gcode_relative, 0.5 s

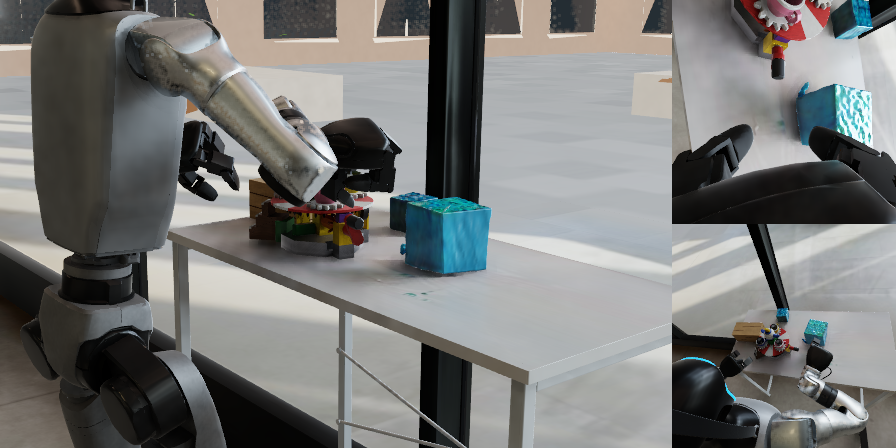R 283 -153 132, 53 36 -77, 85 -21 49, 47, tips -27 49 126, -28 104 119, -53 38 50. L 259 144 90, 64 -20 -74, 12 -93 36, 48, tips 24 53 123, 27 108 126, 50 39 48. Camera -589 -1060 372, 65 72 -22, 74 -67 1

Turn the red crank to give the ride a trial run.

T1 G91 G1 X-5.2 Y-8.3 Z8.8 A0.0 B0.3 C0.1 S55.1
T1 M100 (thumb) -0.2 -1.2 0.1
T1 M100 (index) -0.3 0.9 0.1
T2 G91 G1 X0.0 Y0.0 Z0.0 A0.0 B0.0 C0.0 S54.9
